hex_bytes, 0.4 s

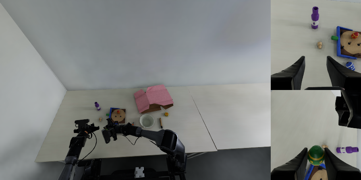R -207 821 288, -73 65 21, -33 -61 72, 30. L -327 797 311, -10 71 70, 99 0 14, 40. Camera 987, 1 77 64, 100 -2 0

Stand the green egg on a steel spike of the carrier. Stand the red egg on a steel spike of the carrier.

7A197485A670813AF7C028008008008008008009A6
